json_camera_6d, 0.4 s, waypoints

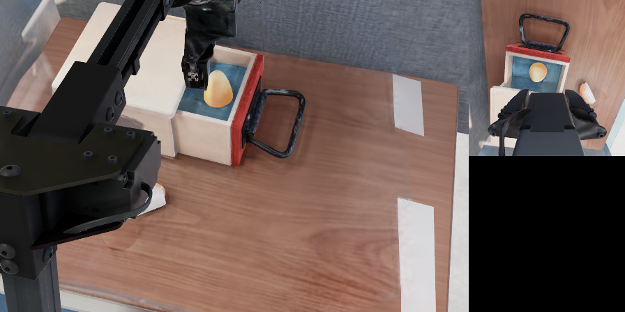R -35 -103 613, 1 52 85, -11 85 -52, 50. Camera 612, 0 -53 -85
{"arm": {"position": [-0.035, -0.103, 0.613], "rotation": [0.994, 0.085, -0.063, -0.105, 0.847, -0.520], "gripper": 0.050}}

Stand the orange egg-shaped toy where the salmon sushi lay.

{"arm": {"position": [-0.022, -0.107, 0.624], "rotation": [0.976, 0.182, -0.118, -0.217, 0.828, -0.517], "gripper": 0.051}}
